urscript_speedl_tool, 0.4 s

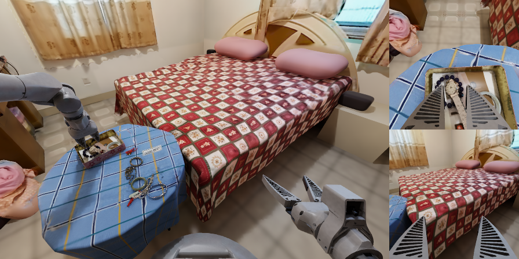R 278 433 290, -1 36 93, 100 4 0, 119. L -538 542 590, -28 91 30, 76 1 65, 49. Base. Camera 613, -1 62 79, 100 1 0

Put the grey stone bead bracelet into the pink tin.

speedl(in_tool([0.000, 0.000, 0.000, 0.00, 0.00, 0.00]), a=5) # right
rq_move(3) # right
speedl(in_tool([-0.177, 0.110, -0.129, -0.13, -0.21, 0.30]), a=5) # left
rq_move(180) # left
set_base([0.000, 0.000, 0.000])
